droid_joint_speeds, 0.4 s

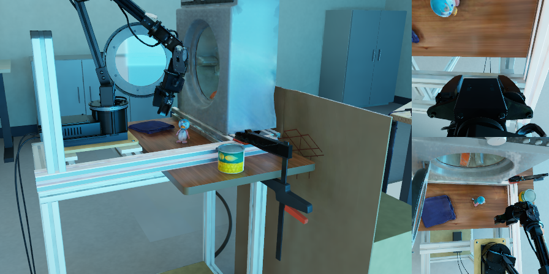R joints -15 -14 53 5 68 -16, 131 -24 131, -26 15 -95, -5 -99 -14, 50. Camera -184 -992 355, 40 87 -29, 91 -42 1

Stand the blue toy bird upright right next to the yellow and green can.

[0.52, 0.01, 0.02, 0.05, -0.33, 0.44, 0.00]
